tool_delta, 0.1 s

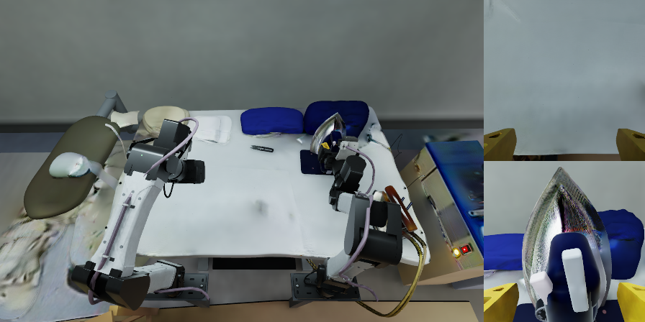R 322 768 547, 7 18 98, 100 5 -8, 70. L -181 657 379, 0 92 40, 100 0 0, 70. Camera 926, -2 84 54, 100 2 0

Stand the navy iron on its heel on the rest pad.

R549497462501504499501 L500500500500500500501
